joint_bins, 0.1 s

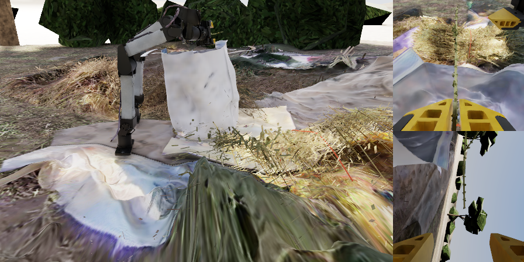R joints -10 92 114 -28 -63 -107, 402 -176 527, 60 80 -4, -13 15 98, 48. L joints -17 94 126 -52 38 16, 360 38 501, 53 -80 -27, -84 -54 -6, 4. Camera 210 -1986 628, 7 95 -29, 100 -7 1

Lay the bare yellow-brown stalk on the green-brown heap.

132 126 131 124 128 133 166 133 123 122 130 129 125 0
